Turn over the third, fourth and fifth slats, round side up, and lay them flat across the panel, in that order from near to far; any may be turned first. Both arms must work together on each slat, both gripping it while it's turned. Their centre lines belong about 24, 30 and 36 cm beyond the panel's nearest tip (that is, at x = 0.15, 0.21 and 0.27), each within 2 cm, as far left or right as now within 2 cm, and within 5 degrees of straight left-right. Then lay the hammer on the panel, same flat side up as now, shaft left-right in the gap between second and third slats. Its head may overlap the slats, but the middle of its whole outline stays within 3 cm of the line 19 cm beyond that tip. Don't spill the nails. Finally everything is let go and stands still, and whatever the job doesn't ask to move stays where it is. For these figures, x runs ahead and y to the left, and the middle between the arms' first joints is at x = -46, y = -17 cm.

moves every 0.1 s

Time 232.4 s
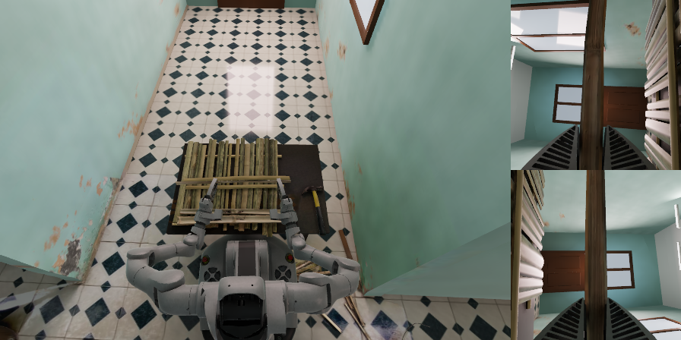C557 R540817444476486596501401486021e595790300 L451823443528482594507598516033e386765324

Re496506493 L500506498487500501514
Re495506492 L496503500483499501500e475476485
R498505497 L494499500482499501500e474473483
R498503498 L494505495481499502500
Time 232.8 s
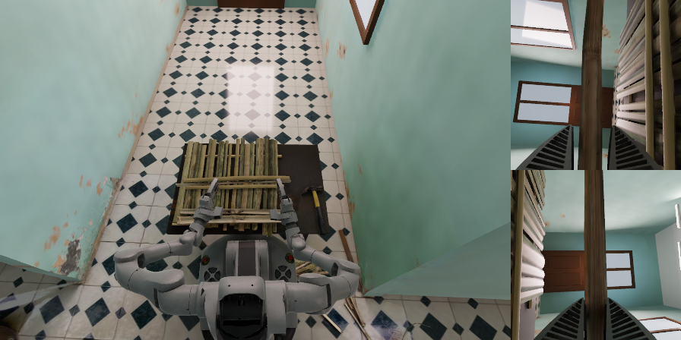C557 R540818444476486596501401486021e594791298 L452826440528506596507599491041e379756320

L493501496481499502500
R501498501 L494495499482499502500
R501498501 L494494500482499502500
Re496505494 L494494500482499501500
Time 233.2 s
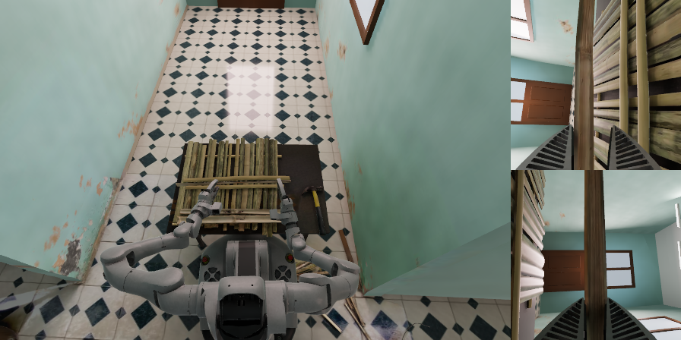C557 R540817445477486596501401486021e594791298 L452827437528534590506593464041e374744317

Re496505493 L494494500482499501500
R499504497 L494495500481499502500
L495493502482499502500
L496491503483500501500
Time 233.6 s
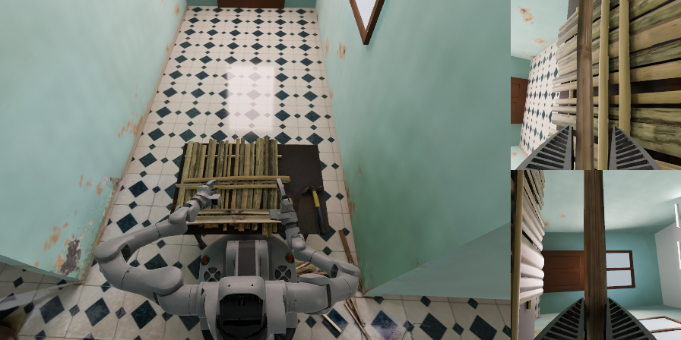C557 R540817444476486596502401486021e593792297 L451827434527556579505581441041e372735318

L497493503482500501500
L498493504482500501500
L500494505482500501500e512491519
L500494505482500501500e515493523
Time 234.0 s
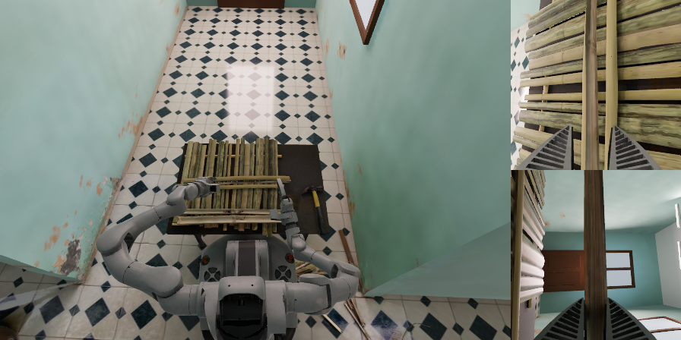C557 R540817444477486596501401486021e593792296 L450825433526575560505562421041e375728324

Re496504495 L502500502482500501500
Re495505495 L502497503482500500500
R500506498 L503496504482500500460
L502496504481500501460
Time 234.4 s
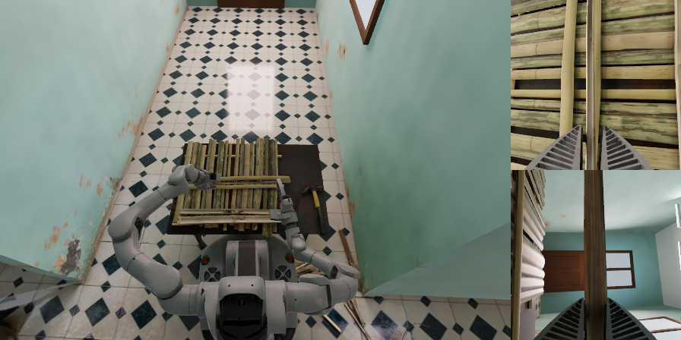C557 R540818444476486596501401486021e592793295 L449825431526590534505534406014e384724336

L503496503489500501480
L504495504498500500491
L502499501500501500492
L501500500500500500492
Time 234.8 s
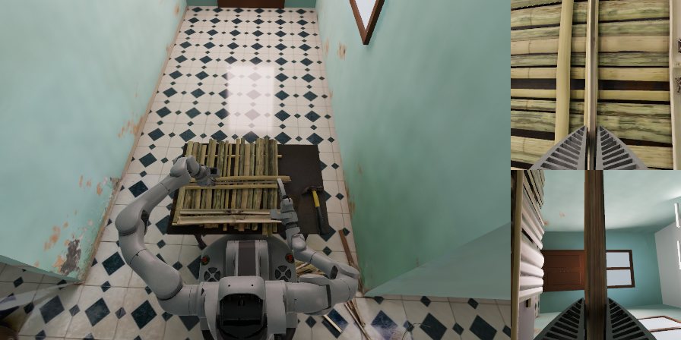C557 R541817444477486596501401486021e592793295 L450824432526592528505528404008e389722340

hold
hold
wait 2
R498500500497499500522
R498501500495499500522
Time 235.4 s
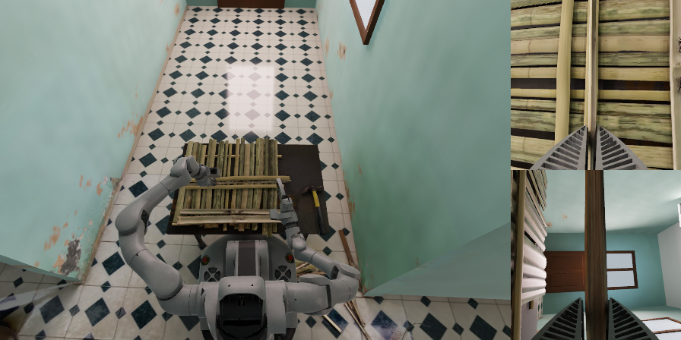C557 R539818444476488596502401488033e594792295 L450824432525592529505528404007e389722340

R501500499489500500515
R505501500483500499500
R506498500481500499500
R507496501481500499500
